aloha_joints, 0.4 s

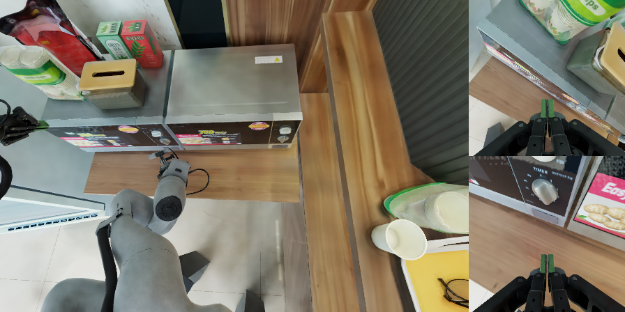R joints 50 34 15 -111 58 191 -57, 409 394 130, 34 56 -76, 85 -53 -1, 1. L joints 26 -28 35 -131 -5 132 -7, 273 676 428, 48 19 -86, 85 -33 40, 0. Camera 366 -9 956, 24 25 -94, 55 -83 -8
[0.462, -0.485, 0.611, -2.286, -0.093, 2.303, -0.120, 0.00, 0.877, 0.596, 0.268, -1.944, 1.010, 3.332, -0.995, 0.01]

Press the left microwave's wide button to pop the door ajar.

[0.462, -0.485, 0.611, -2.286, -0.093, 2.303, -0.120, 0.00, 0.733, 0.873, 0.492, -1.745, 0.804, 3.537, -0.974, 0.01]
